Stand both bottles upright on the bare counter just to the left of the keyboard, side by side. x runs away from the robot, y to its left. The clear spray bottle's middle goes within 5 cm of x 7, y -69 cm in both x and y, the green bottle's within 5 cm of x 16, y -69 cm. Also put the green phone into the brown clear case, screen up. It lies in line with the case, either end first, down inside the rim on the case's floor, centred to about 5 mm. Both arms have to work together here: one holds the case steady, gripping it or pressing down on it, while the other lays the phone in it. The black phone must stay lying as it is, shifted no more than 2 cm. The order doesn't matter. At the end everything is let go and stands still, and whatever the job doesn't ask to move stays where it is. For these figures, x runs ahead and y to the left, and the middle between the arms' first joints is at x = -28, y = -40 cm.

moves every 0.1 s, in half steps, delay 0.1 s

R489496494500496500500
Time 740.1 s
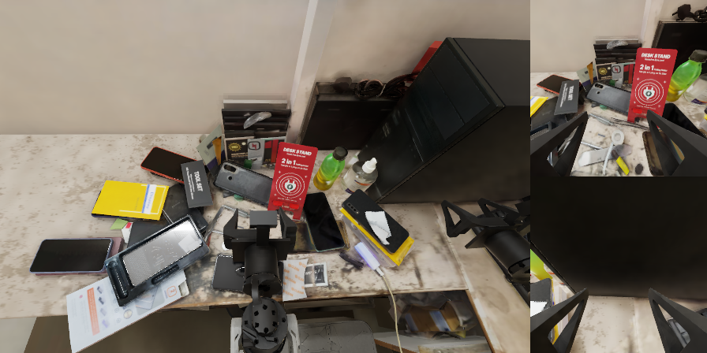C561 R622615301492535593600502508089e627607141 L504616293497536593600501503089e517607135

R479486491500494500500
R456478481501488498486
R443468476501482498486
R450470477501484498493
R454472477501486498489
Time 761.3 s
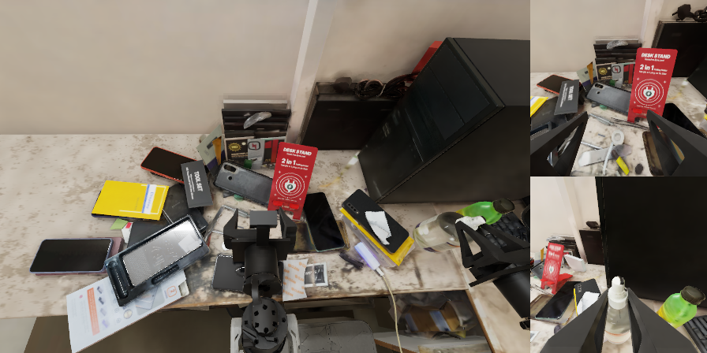C561 R602599283481521596598501520026e676592141 L504616293497536593600501503089e517607135

R572514469
R572526469
R566530473
R569528480e553440480
R571534484496504499490e550444488
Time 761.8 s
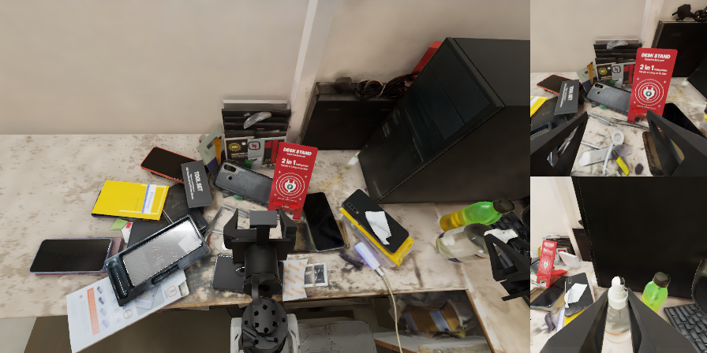C561 R620602278482520596598501518026e686580134 L504616293497536593600501503089e517607135

R568538487
R569538490
R566542490498502499490
R566548490
R552540492
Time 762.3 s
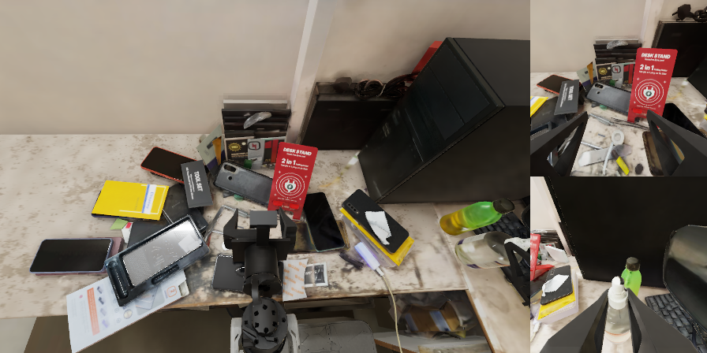C561 R635610276483521596599501517026e693571131 L504616293497536593600501503089e517607135

R531540496
R510542497
R507536500
R507526500
R506514502
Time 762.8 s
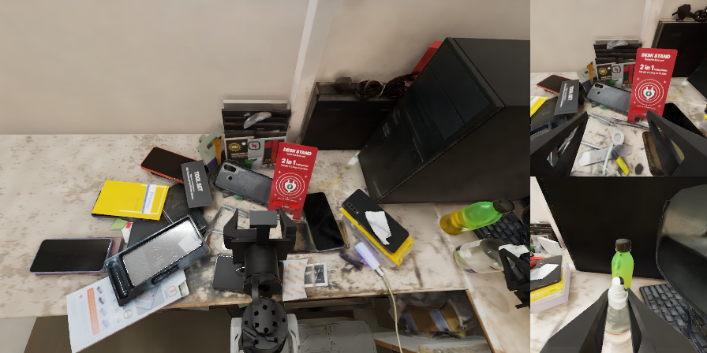C561 R638618275483522596599501517026e693570131 L504616293497536593600501503089e517607135

R504510501
R504508501
R504506501
R504504501498502499519
R503502500498502499519
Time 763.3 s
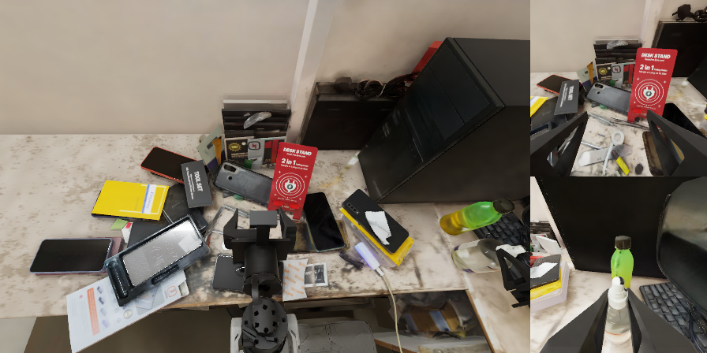C561 R639619275483522596599500517029e693570131 L504616293497536593600501503089e517607135

R503504500498502499515
R505510496
R505508496
R504506498
R503506500
R502500491
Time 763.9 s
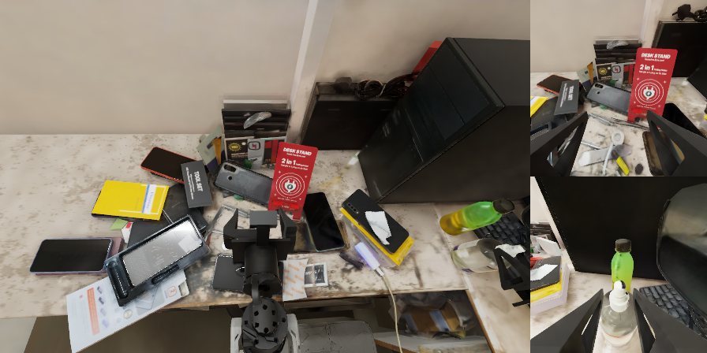C561 R638618275484521596599500517044e693570130 L504616293497536593600501503089e517607135

R502496481
R503484467
R500474454
R499454462
R496444472
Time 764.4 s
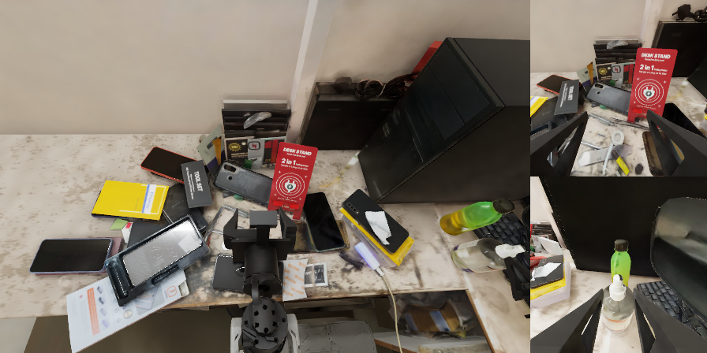C561 R640614269485522596599500516044e691566124 L504616293497536593600501503089e517607135

R495448486
R500454490e342552404
R503466490e370540426
R500472493e406528448
R505482496e442516470
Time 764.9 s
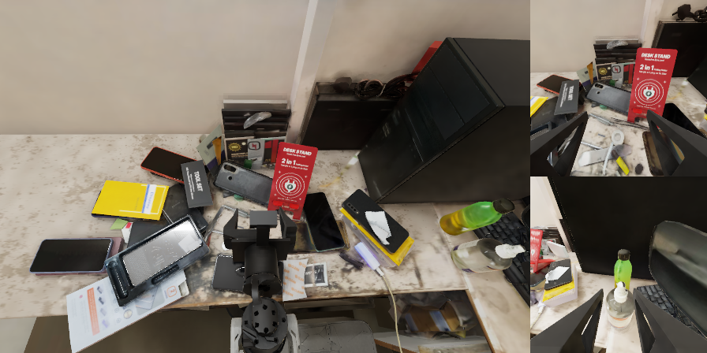C561 R639607267484522596599499517044e679568114 L504616293497536593600501503089e517607135

R501494498
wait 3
L502498501e497500500
L511494506e492502504
L521488511504502498500e482502507
L535484514505504496500e473504509
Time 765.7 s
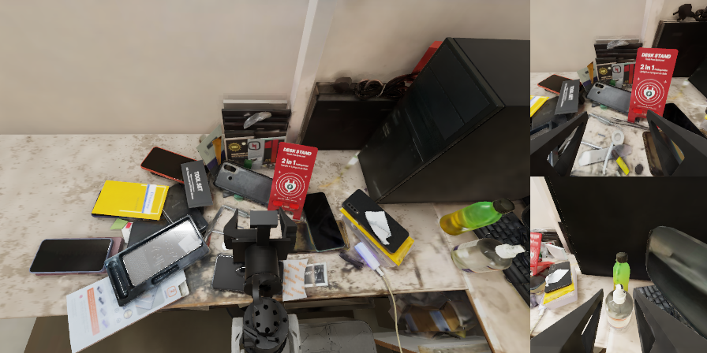C561 R639606267485521596599500516044e673570111 L506616294497536593600500503089e515607135

L542478517505504496500e462504514
L549474518505504496500e454506517
L558472517505506496500e446506521
L560474514505506496500e440504525
L562480508504508495500e435502526
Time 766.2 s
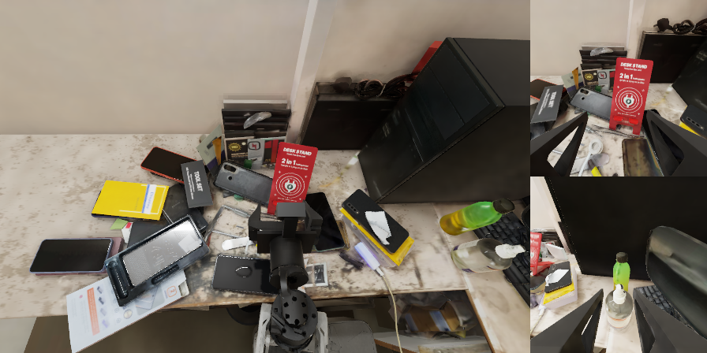C561 R639606267485521596599500516044e673570111 L520611297502532595600495499089e505608139

L564484502501508496500e431500528
L563492493498506496500e428498531
L563498488497506498500e424496533
L559508480493508500500e424492533
L551516473490506503500e424488533
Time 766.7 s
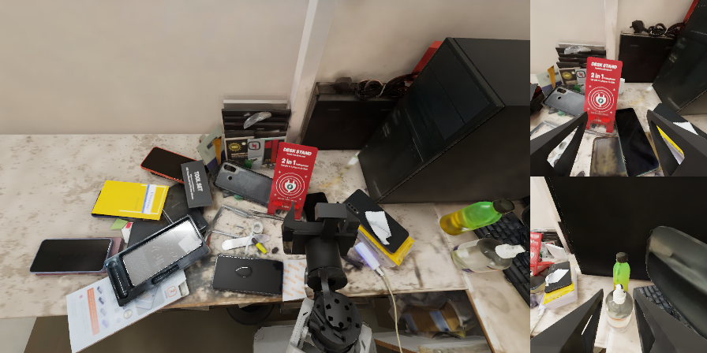C561 R639606267485521596599500516044e673570111 L537611294509535593599490494089e489607145

L544522466489506504500e426486531
L537528458488506503500e427482530
L525532454486504505500e428480528
L517536452485502506500e432478529
L511536453485502509500e438478528
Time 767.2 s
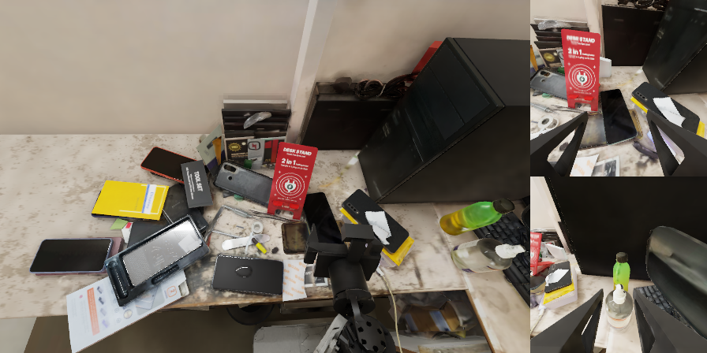C561 R639606267485521596599500516044e673570111 L547620282511548587599492492089e473603151

L504536455487502510500e443478525
L496532459487502510500e451478521
L492528464488502509500e457480517
L492522468491502508500e465482513
L493516477494500505500e474486510
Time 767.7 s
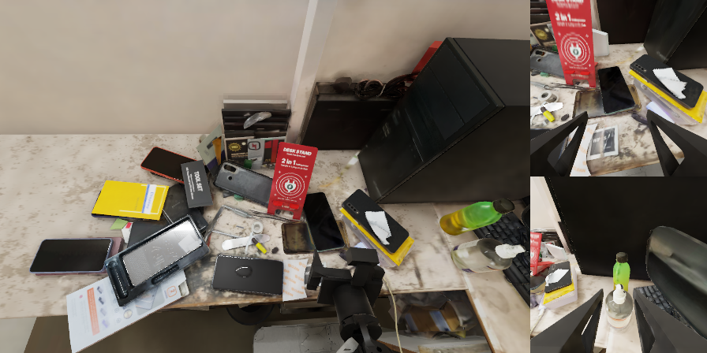C561 R639606267485521596599500516044e673570111 L547628272508558581600498491089e462599156

L495510486e485492506
L498502496e492496504
hold
hold
hold
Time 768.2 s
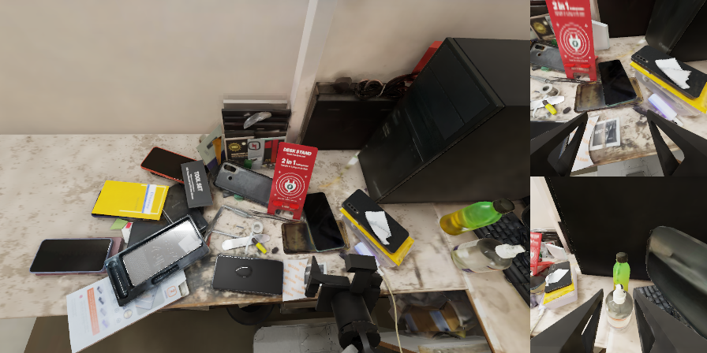C561 R639606267485521596599500516044e673570112 L547630270508559580600499491089e461599157

hold
R490502500497498500494 L501502506496498502500
R481502498494494498494 L503506512492496501500
R456502499488488496486 L508514529482492501500e584544486
R436502498482482494490e499518514 L513518543476488499500e623560484
R423502499479480494484e499528522 L518528549468484498500e659570491
R426498501479482494490 L525538547460482497500e692570496
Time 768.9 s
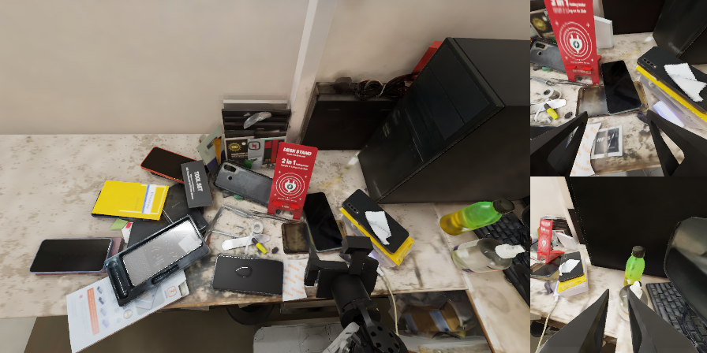C561 R628608266475535590596499527022e676571115 L546631277502567574600501497089e473605157

R452496503487488497495 L523530535468486496500e667554492
R455494506489488494493 L515534542474480498500e674546493
R444502505485486493492 L513544545477476497500e684538497
R449502501487488497500 L513538533482482497500e655526493
R454496510492488497494 L509542527487482497500e635516492
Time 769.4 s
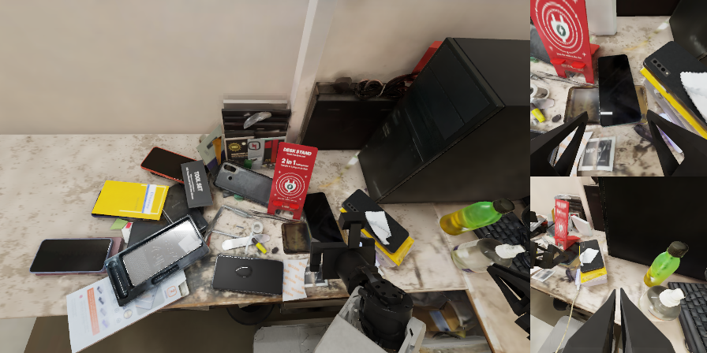C561 R614610265466549580592500539006e677578123 L548636284495577563600500507089e498612156

R447508510488488493495 L506542528492482497500e613510494
R424516510485484493500 L509536517495488496500e585504495
R430510522488486493500 L510524507495494496500
R435514526490488493500 L506510499498498499475
R436520527490488493500e491554584 L500504500500500500475
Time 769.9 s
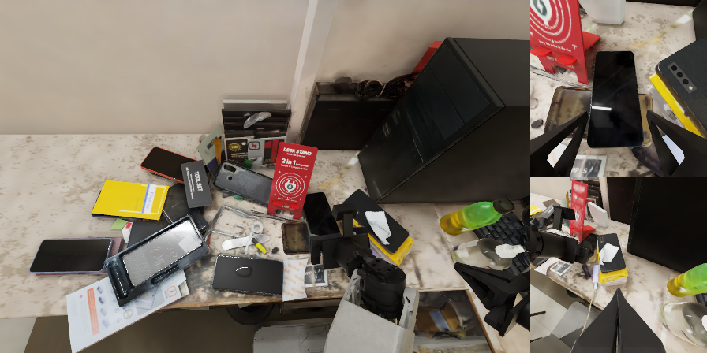C561 R598614266460561569587501549000e677589137 L549642288491579560599499516078e515614155

R435522526490490493500e490552588 L501504498500500500486
R434524527489488491500 L500502500498500499488
R431524528489488491500 L500502500498500499488
R436520527490490493500 L500502500500500500488
R456508521497494498500e505522575
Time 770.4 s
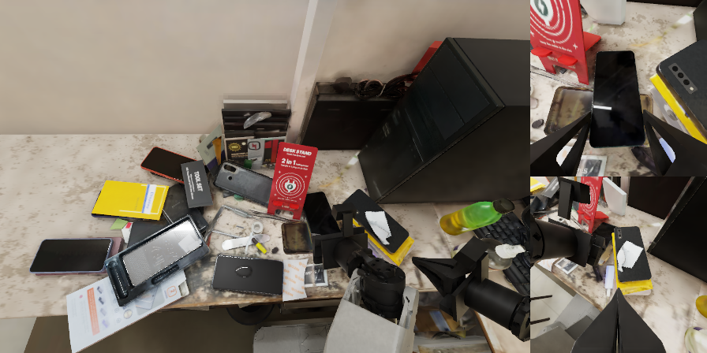C561 R581622270459571558582501557000e674599156 L549642288491579560599499516077e515614155

R470506520497494498500 L498496499
R480512520496496492500 L500492500
R467512513494492495500e538494595 L498490499500502500490
R481504518499494494500e528494575 L492486497497514500490
R491502518 L490482497497522500490
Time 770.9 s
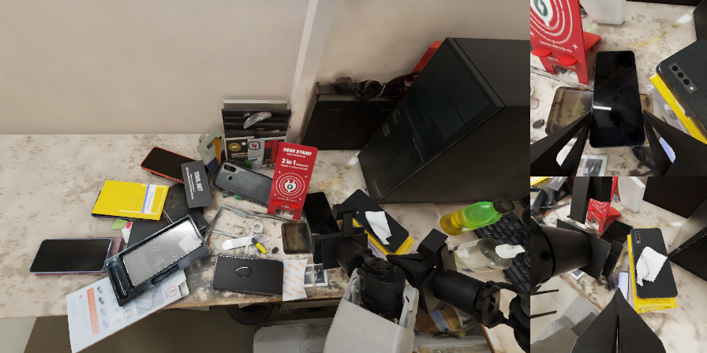C561 R573624271457574552578502562000e678601173 L549642287493580559599499513077e513614155

R496502512 L486484499502516501490
R493504500e521488531 L480484503502512504490
R494502498e532482540 L489482501500516500490e438496518
R502496507 L490478503501520498490
R514494518 L482480507503514502490
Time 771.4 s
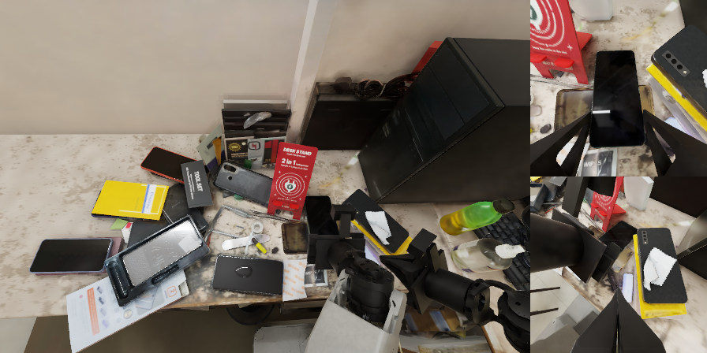C561 R573625272459575552578500562000e682599181 L548640285504582557600497497077e501613157

R502498504e524484531 L482484507502512504490
R496502495e531478542 L489484504502512501490
L498484503503510500490
R515492519 L492488504
L496492505
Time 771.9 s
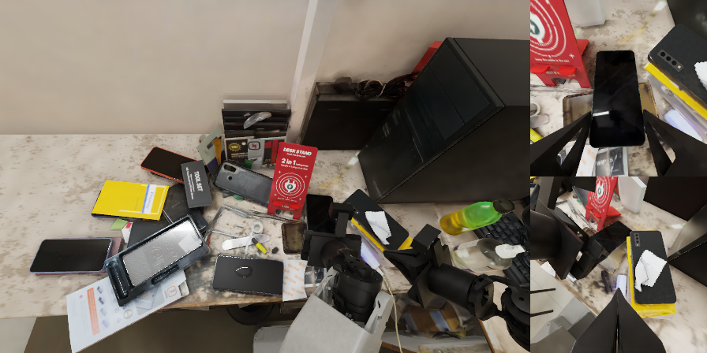C561 R575624275460574554579498561000e686597186 L545639285507582557599499489077e488612162

R493506490 L500490503
R496504495 L500492503
L500492503
R503500502 L499496504
hold
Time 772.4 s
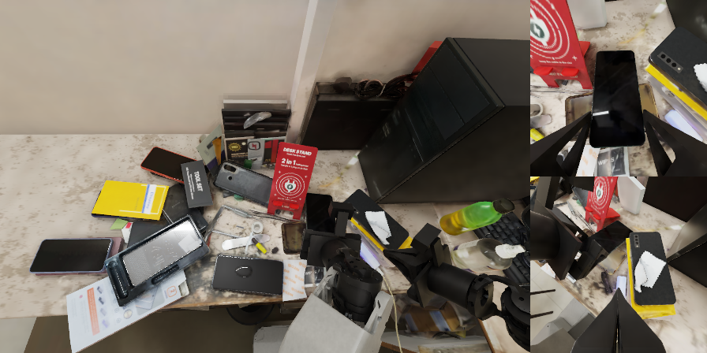C561 R573624273459574553579500562000e686596187 L545638286507582557599499489077e487611162

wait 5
L496500495500504500490
L493498492500508500490
Re521482531 L483494482499520502490
Re527478541 L477494475499530502490e371452527
R505496506 L463490469499536502490e336430536
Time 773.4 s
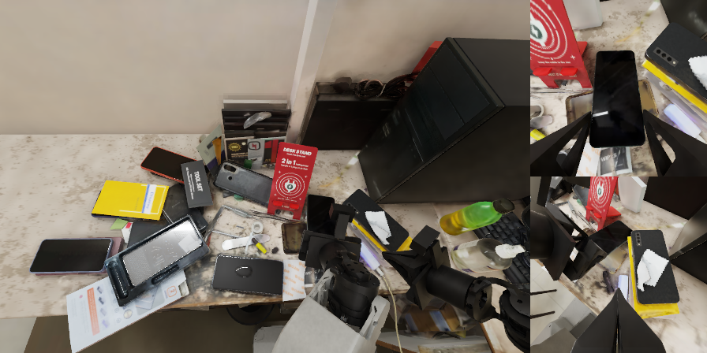C561 R572625271457575550578502563000e688595189 L545637283514582556598498479077e477608164

R509492515 L452488463499540504490e319406542
R495504494e517484531 L446486456499546504490e305382550
R490506487e520478536 L438486450499552504490e293354555
L436488458500556507490e297338571
R514490521 L432488468500562507490e304324584
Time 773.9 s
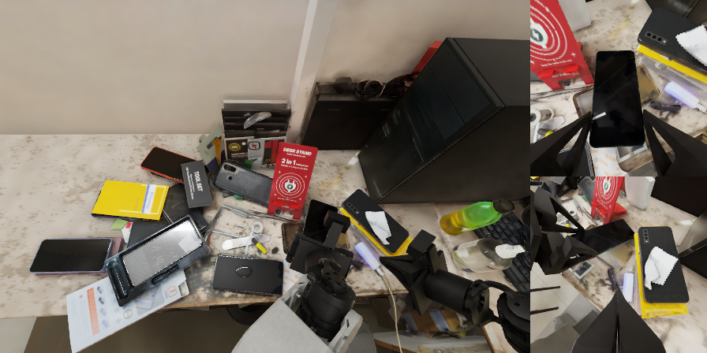C561 R573624273459575552578500562000e691592195 L539636278524582553592499460077e453595171

L427488480500568510490e316316591
R495508486e516482528 L421486487501572511490e331312592
R498504493e518480532 L415486495501574511490e349314588
R505494509 L410488499501574511490e368322580
R502496517503504500500 L411490505502574514490e391338573
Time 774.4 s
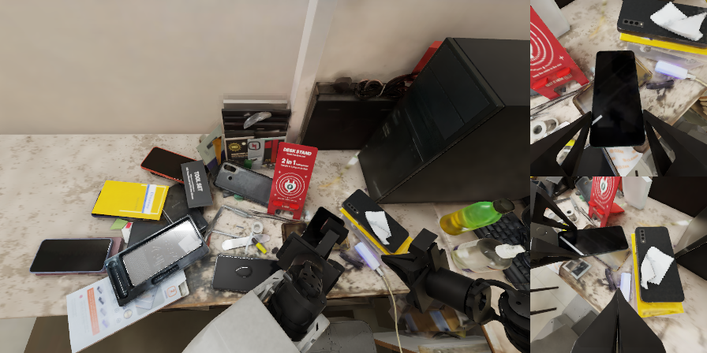C561 R573624274459574553579499562000e692590198 L536635275538581544575500434077e434577181

R487516497497504500500 L412490513502572514490e413358564
R472534494493506500500 L423488521503570512490e438386558
R458542498493510500500e456534514 L434488527503566512490e456412554
R450546502494512501500e446540514 L446488534504562511490e473438552
R452542503496510502500 L460490540504556511490e487460550
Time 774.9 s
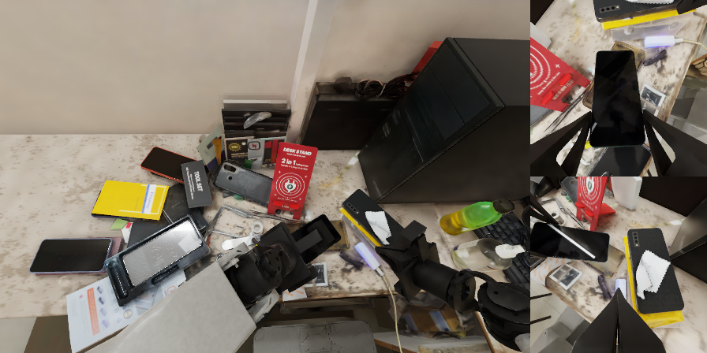C561 R568631275464576554583500556000e687595199 L526634276549583527543505410077e423561191

R470524507497508500500 L470490535504540508490e494476538
R477526500497506500500 L480490535505532506490
R480528500 L491490528503526502490
R482530501496504499500 L496494522502520501490
R484520495 L502496514501512498490
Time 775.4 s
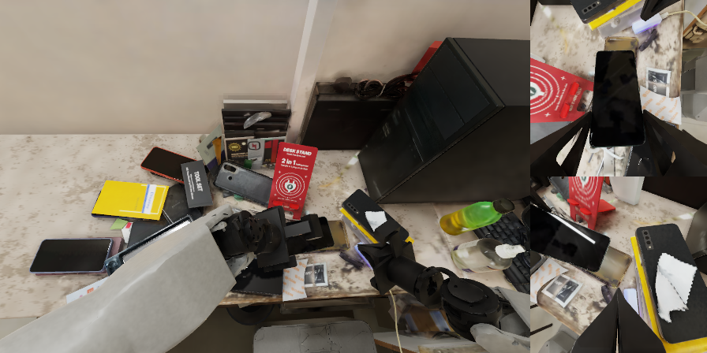C561 R564637278468577556586499551000e679600200 L522633282551585515515509402077e422557198

R486514495 L501496511501510498490
R491518495 L500498507500510500490
R492522497e491506495 L500500510499512502490
R492520497e492506494 L500498513500512500490
R492516491 L501496511500508500490
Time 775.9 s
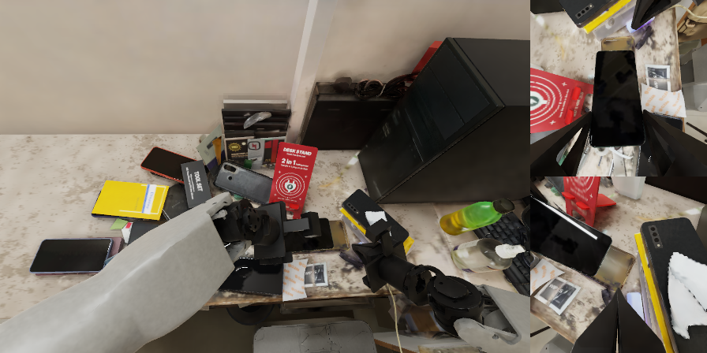C561 R563639280468577556587500550000e676602199 L522633284552585511505510401077e423557201

R492514491 L501496508500506500490
R494514495 L501498506500506500490
R492512494 L502500504
R493508492
R493504492
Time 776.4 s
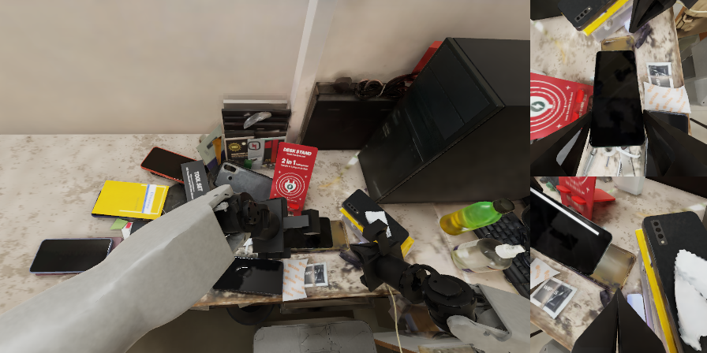C561 R563642279468577555587500550000e675602198 L522633286552585510501511401077e423557203

R493504492
R493504492
R493504492
R496502495
hold
hold
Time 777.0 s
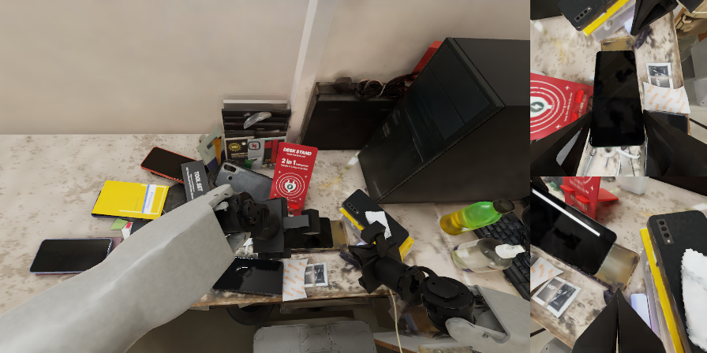C561 R561642279467577555586500551000e675602199 L522633285552585509501510401077e423557203

hold
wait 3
R501504498
R504506495
R502512497 L504502501
R504518498 L509504502
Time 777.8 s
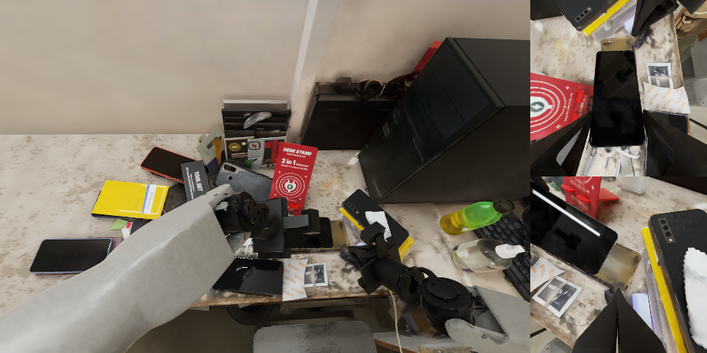C561 R561642278467577555586501550000e675602199 L522633286552585509501510401077e424558203

R504522498 L522512504501502498490
R505522496 L531518506502502497490
R504518498e495504484 L536522502
R504516498e492506484 L533524503504502495490
R506518495 L526524500
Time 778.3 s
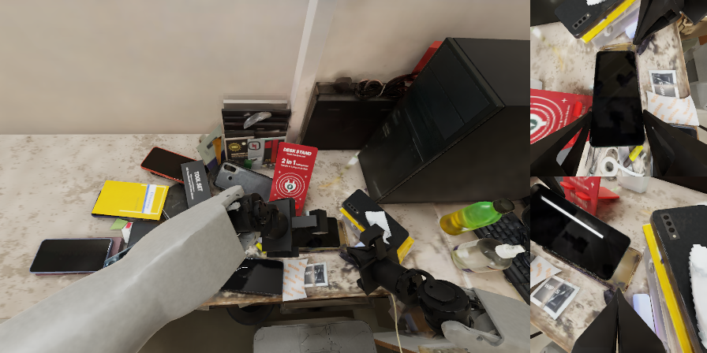C561 R561644278466576556586501551000e676602198 L529636287555583509499512401077e426562205

R505516496 L520522497501500496490
R507516498 L515518491
R507516498 L513516487498498496490
R506516499 L509514485495498496490
R507516500 L511512486494498495490
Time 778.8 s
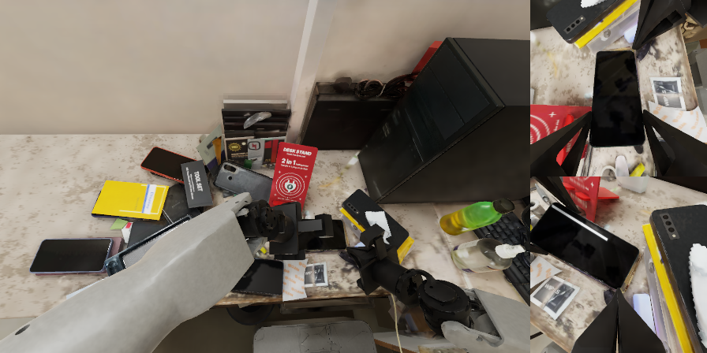C561 R561644278466576556586501551000e675603197 L532640285557581510501511401077e428565206

R508516499 L507512490488500496490
R507516498 L505512494484500495490
R507516498 L504512495484500495490
R507516498 L502512497486500495490
R507516498e494504488 L502512497492500494490
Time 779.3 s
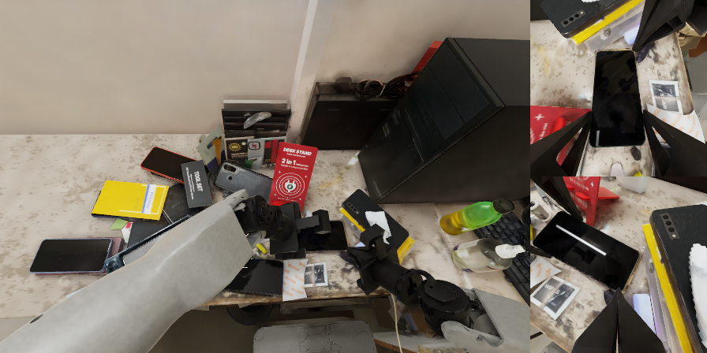C561 R561644278466576556586501551000e675603197 L532642286560580502503501400077e430567206

R507516498e493506487 L503510500496500492490
R504518495 L501508498
R507516498 L498504499
R507516498
R507516498 L500502497
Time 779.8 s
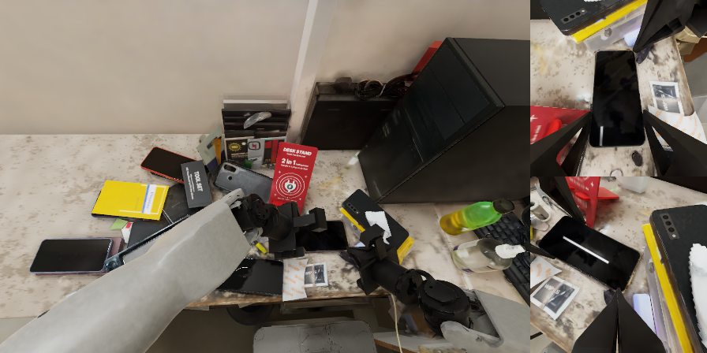C561 R561644278466576556586501550000e675603196 L533643286563577501503499400077e431568207

R507516498
R507516498 L500502497
R508516499
R507516500
R507516498
R507516498
R508516499
R507516498
R507516498
R506516499 L500500500500500500507
R507516498
R507516498
R507516498
R507516500
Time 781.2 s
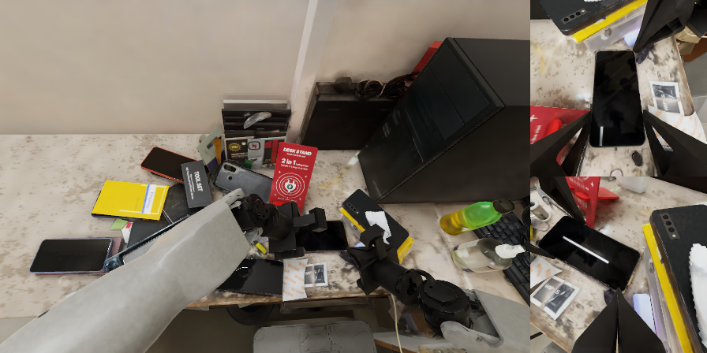C561 R561644278466576556586501551000e675603196 L533643286563577501503499400077e431568207

R508516499 L500500500500500500514
R507516498 L501500498500500500506
R507516498
R507516498
R508516499
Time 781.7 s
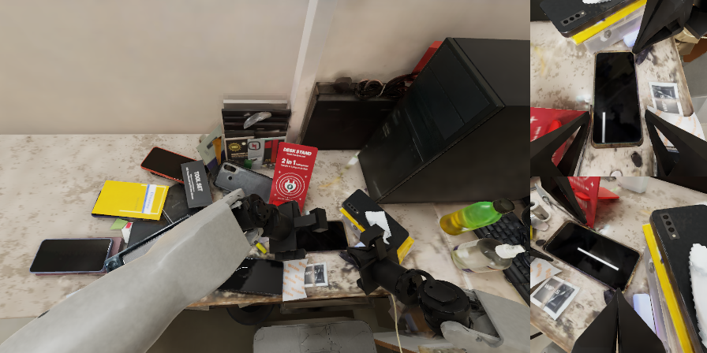C561 R561644278466576556586501551000e675603196 L533643286564577501502499400083e430567207

R508516499
R507516498
R507516498 L494494501
R507516498 L493486500
R507508498 L490468500
R508502496 L483452499
R508484493 L480432503
R507466490 L482418504
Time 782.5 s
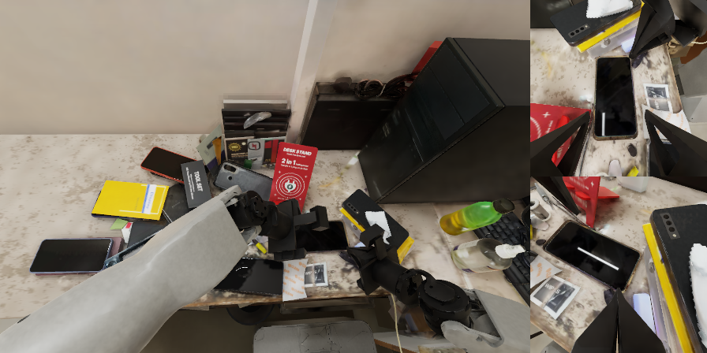C561 R562644277468577555586500551000e674603195 L531634285564577500502499400083e428564206

R503440490 L488428503
R503428490 L489444501
R503448492 L493472500
R500472493 L494492498
R502486494
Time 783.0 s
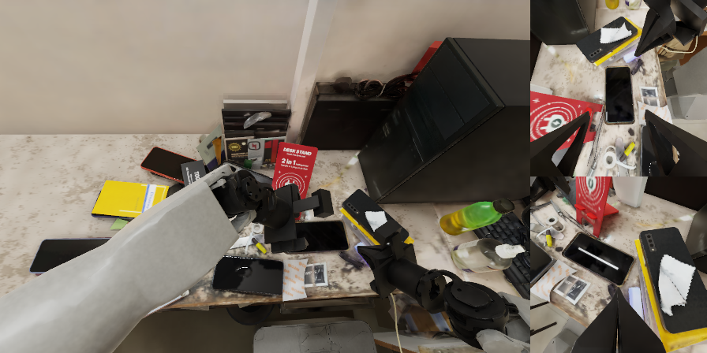C561 R562632276467577555586501551000e675603194 L529622287564577502502500400083e424558205

R502486497
R501488498
R500494500
hold
hold
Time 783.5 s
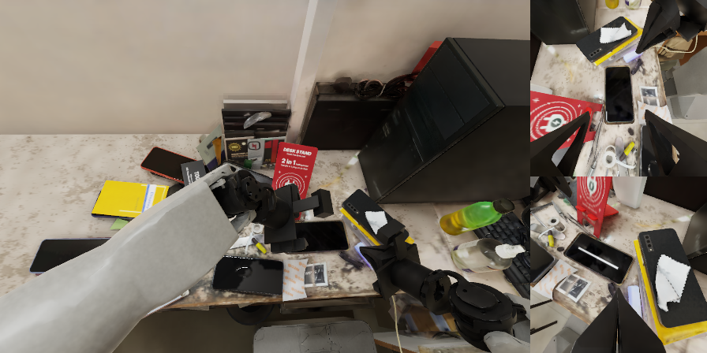C561 R563630276468577555586500551000e675603194 L529622286564577501502500400083e424558205

hold
hold
hold
hold
hold
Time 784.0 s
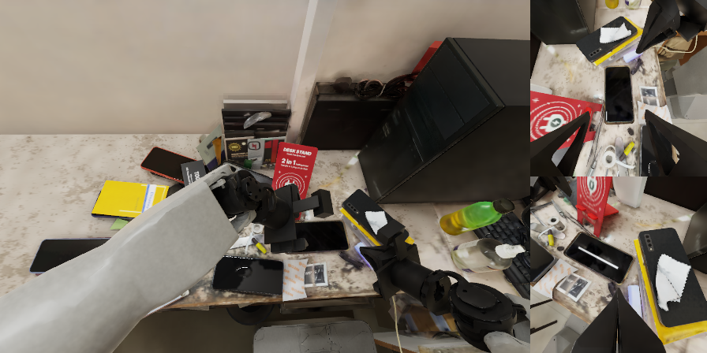C561 R563630275468577555586500551000e675603194 L529622286564577501502500400083e424558205

hold
hold
hold
hold
hold
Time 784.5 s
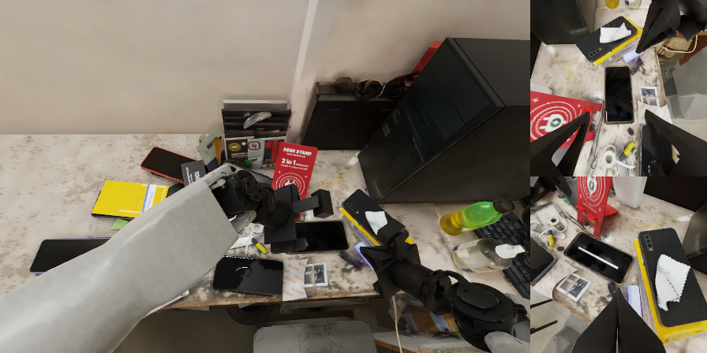C561 R563630275468577555586500551000e675603194 L529622286564577501502500400083e424558205

done
